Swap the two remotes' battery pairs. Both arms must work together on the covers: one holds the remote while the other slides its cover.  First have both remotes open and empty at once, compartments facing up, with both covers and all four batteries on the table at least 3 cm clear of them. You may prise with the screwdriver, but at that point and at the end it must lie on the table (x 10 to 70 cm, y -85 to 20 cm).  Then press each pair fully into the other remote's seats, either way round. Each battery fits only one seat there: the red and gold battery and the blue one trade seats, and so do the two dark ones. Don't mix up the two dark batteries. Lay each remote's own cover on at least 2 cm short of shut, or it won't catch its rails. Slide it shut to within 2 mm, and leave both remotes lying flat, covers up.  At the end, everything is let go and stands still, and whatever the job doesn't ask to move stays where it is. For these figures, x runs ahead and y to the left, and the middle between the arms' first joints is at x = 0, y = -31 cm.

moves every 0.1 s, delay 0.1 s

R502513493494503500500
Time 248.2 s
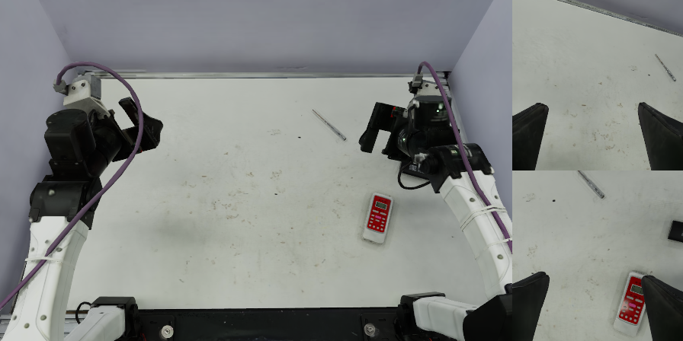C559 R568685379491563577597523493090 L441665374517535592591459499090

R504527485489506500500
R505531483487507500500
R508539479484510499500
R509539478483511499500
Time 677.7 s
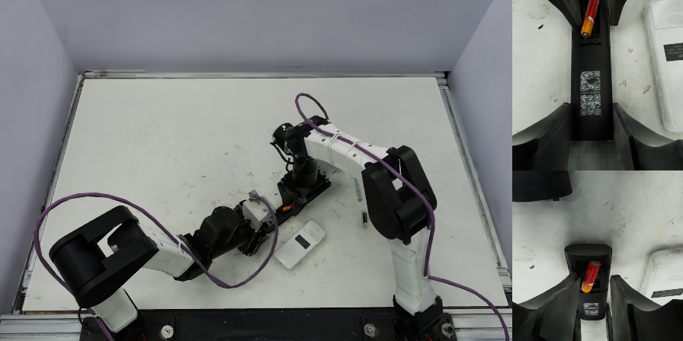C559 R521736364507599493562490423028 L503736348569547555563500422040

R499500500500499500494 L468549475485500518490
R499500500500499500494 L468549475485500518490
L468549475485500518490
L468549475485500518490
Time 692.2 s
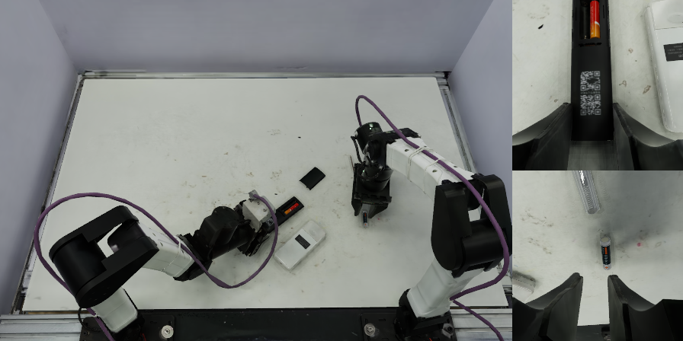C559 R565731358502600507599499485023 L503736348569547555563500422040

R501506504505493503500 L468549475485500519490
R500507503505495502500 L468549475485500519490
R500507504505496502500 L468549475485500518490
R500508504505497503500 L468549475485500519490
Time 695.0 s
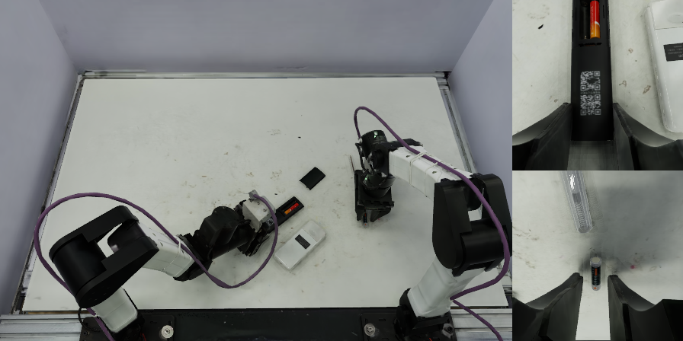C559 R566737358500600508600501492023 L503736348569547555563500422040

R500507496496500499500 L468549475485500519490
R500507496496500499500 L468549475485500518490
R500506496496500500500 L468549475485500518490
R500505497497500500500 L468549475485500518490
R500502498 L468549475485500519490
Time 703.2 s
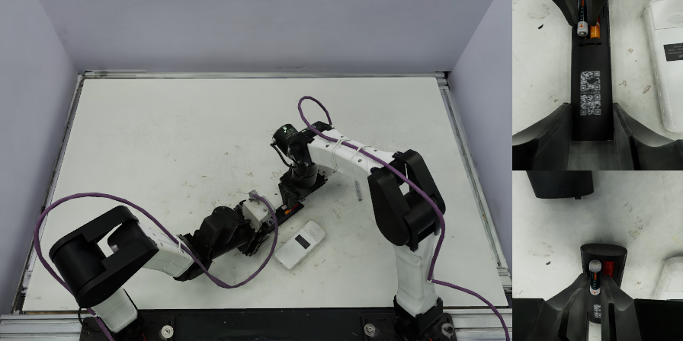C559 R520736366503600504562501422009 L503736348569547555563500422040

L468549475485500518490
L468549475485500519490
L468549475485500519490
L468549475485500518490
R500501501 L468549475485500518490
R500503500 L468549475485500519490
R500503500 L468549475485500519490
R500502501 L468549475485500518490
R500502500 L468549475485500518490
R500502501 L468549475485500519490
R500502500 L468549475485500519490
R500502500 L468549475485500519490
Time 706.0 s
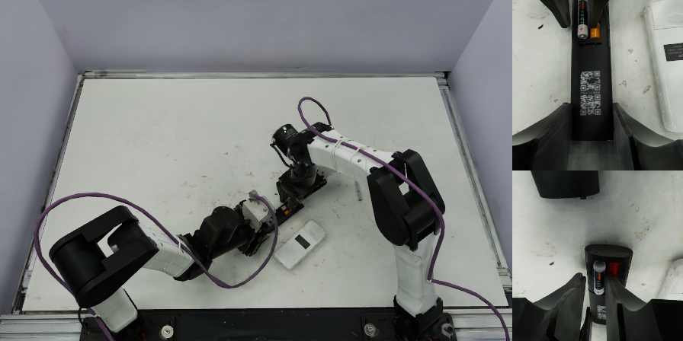C559 R519737367502600505562502422015 L503736348569547555563500422040

R503501497 L468549475485500519490
R503500497 L468549475485500519490
R503500497 L468549475485500518490
R503500497 L468549475485500518490
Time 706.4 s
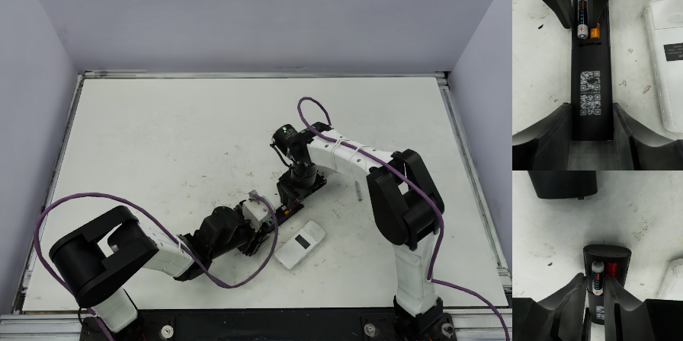C559 R519737366502600504562502422015 L503736348569547555563500422040

R503500497 L468549475485500519490
R503500497 L468549475485500519490
R502500497 L468549475485500519490
R502500497 L468549475485500518490
R502500497 L468549475485500518490
R502500497 L468549475485500519490
R502500498 L467549475485500519490
R502500498 L467549475485500519490
R502500498 L467549475485500519490
R501500498 L467549475485499519490
L467549475485499519490
L467549476485499519490
R501498499 L467549476485499519490
R500496499 L467549476485499519490
R500493500 L467549476485499519490
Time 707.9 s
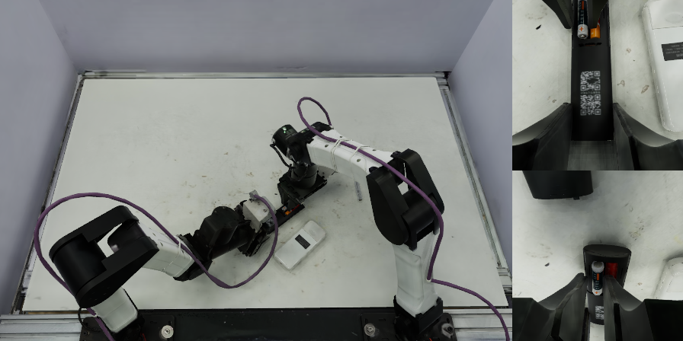C559 R520737366503600503562500422015 L504736348569547554562500421040

R500489500 L466549476485499519490
R501486503 L466549477485498519490
R501484508 L466549477485498519490
R497486515505500503485 L466549477485498519490
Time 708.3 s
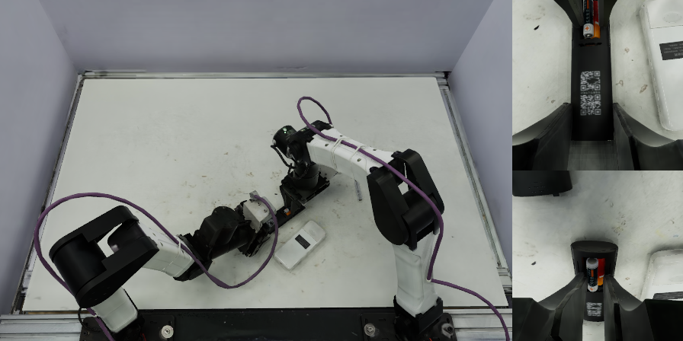C559 R522735363507600498562494422015 L504736348570547554561500421040

R494488517506500504485 L466549477486498519490
R491491520508500505492 L466549477486498519490
R489491523510500506492 L466549477485498519490
R488492524510500507492 L466549477485498519490
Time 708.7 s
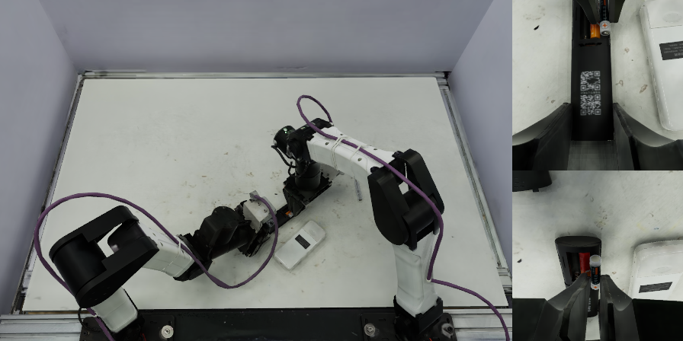C559 R523734361510599494562489422008 L504736348570547554561500421040

R487492525510500507492 L466549477485498519490
R487493524510500507492 L466549477485498519490
R489494522509500506492 L466549477485498519490
R493497516507500505492 L466549477485498519490
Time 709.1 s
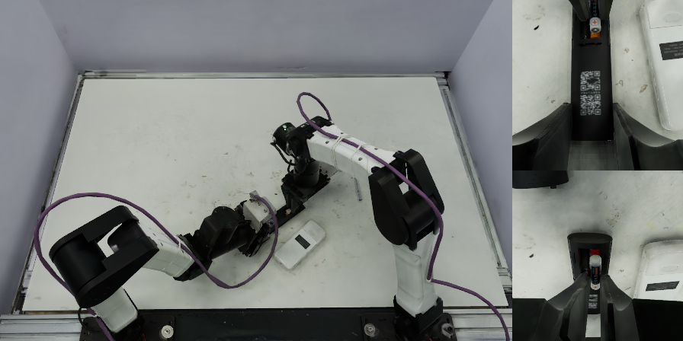C559 R521733363507600498563494423008 L504736348570547554561500421040

R496497511505501503492 L466549477486498519490
R497497507503501502492 L466549477486498519490
R498497503 L466549477485498519490
R499497501 L466549477485498519490
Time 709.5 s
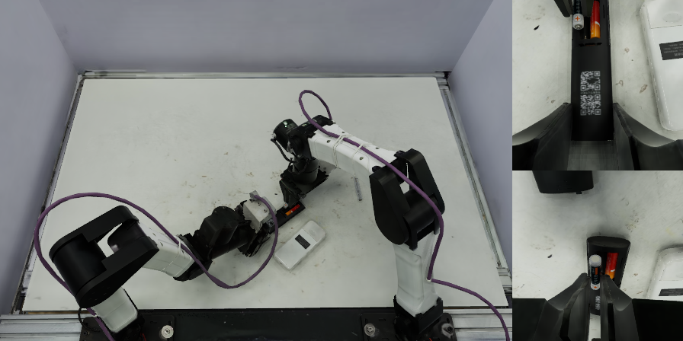C559 R520733367504600502563499422008 L504736348570547554561500421040

R500497500 L466549477486498519490
R500498499 L466549477485498519490
R500498499 L466549477486498519490
R500498499 L466549477486498519490
R500498499 L466549477485498519490
R500498499 L466549477485498519490
R500498499 L466549477486498519490
L466549477486498519490
L466549477485498519490
L466549477485498519490
L466549477485498519490
L466549477485498519490
L466549477486498519490
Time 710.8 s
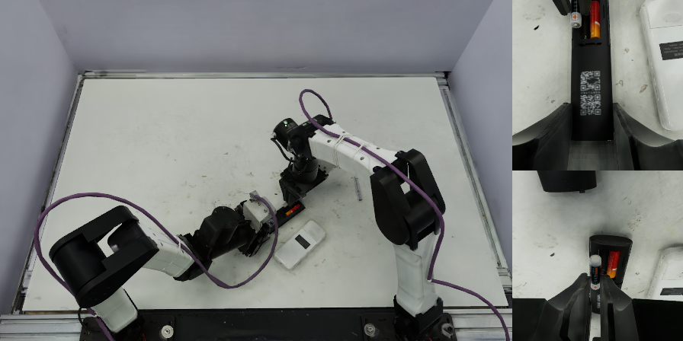C559 R520732367503600503563500422008 L504736348570547554561500421040

L466549477486498519490
L466549477485498519490
R500503498 L466549477485498519490
R500505497 L466549477485498519490
R499507495499499499492 L466549477486498519490
R499509494498499499492 L466549477486498519490
R500509494 L466549477485498519490
R501509495 L466549477485498519490
R501509495 L466549477486498519490
R501509495 L466549477486498519490
R501509495 L466549477485498519490
R501508495 L466549477485498519490
R500507496 L466549477485498519490
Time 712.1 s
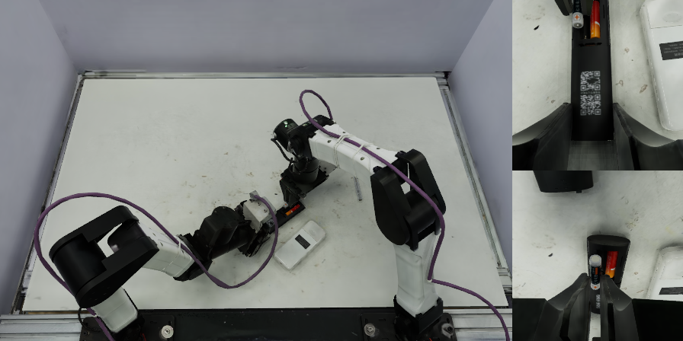C559 R521733366504600502562499422008 L504736348570547554561500421040

R499505498 L466549477486498519490
R498504498 L466549477486498519490
R499504498 L466549477485498519490
R499504498 L466549477486498519490
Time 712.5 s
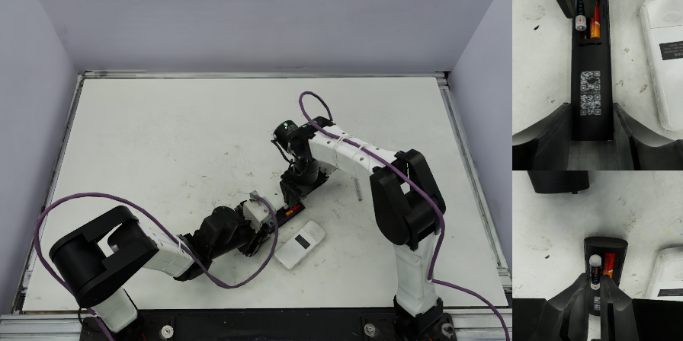C559 R520733366504600502563499422008 L504736348570547554561500421040

R500503499 L466549477486498519490
R500502500 L466549477485498519490
R500502500 L466549477485498519490
R500502500 L466549477486498519490
R500502500 L466549477485498519490
L466549477485498519490
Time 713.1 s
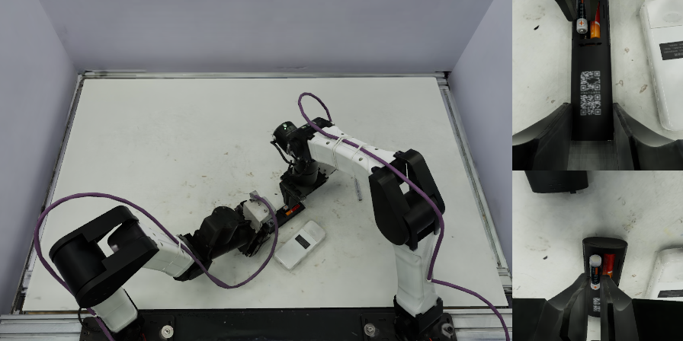C559 R520734365505600501563498422008 L504736348570547554561500421040

L466549477486498519490
L466549477485498519490
L466549477485498519490
R499499499 L466549477485498519490
R498499499 L466549477486498519490
R498499499 L466549477486498519490
R498499499 L466549477485498519490
R499501498500500499492 L466549477485498519490
R499504498499500499492 L466549477486498519490
R500504498 L466549477486498519490
R501503499 L466549477485498519490
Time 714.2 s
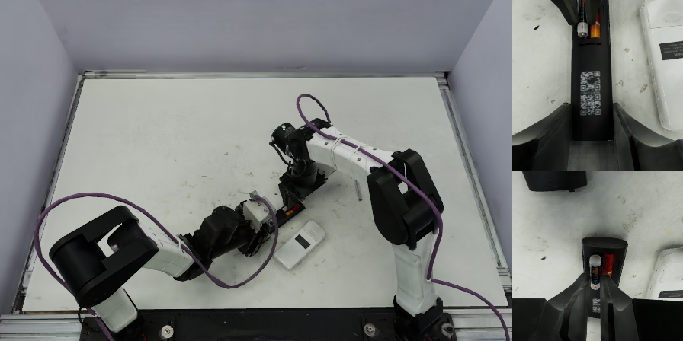C559 R520735365505600500563497422008 L504736348570547554561500421040

L466549477486498519490
L466549477486498519490
L466549477485498519490
L466549477485498519490
L466549477486498519490
L466549477486498519490
L466549477486498519490
L466549477485498519490
R500500500500500500514 L466549477486498519490
R500500500500500500507 L466549477486498519490
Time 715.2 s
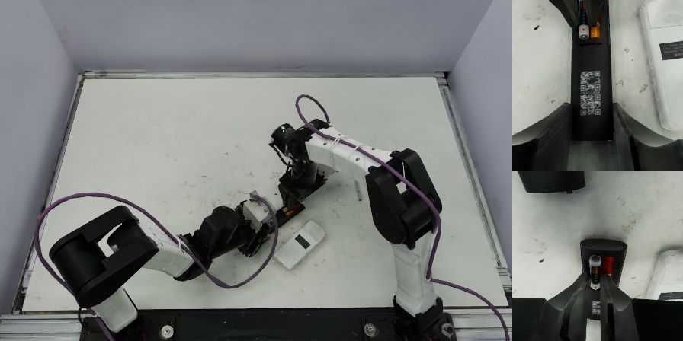C559 R520735365505600500563497422008 L504736348570547554561500421040

R500500500500500500506 L466549477485498519490
L466549477485498519490
L466549477486498519490
L466549477486498519490
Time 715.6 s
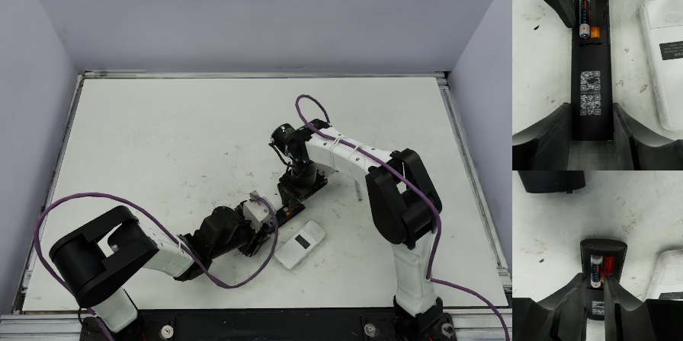C559 R520735365505600500563497422015 L504736348570547554561500421040

L466549477485498519490
L466549477485498519490
L466549477486498519490
L466549477486498519490
L466549477485498519490
L466549477486498519490
L466549477485498519490
R501496500 L466549477485498519490
R500493500 L466549477486498519490
R503489503 L466549477485498519490
R504486506 L466549477485498519490
R503487508 L466549477486498519490
R502490506 L466549477486498519490
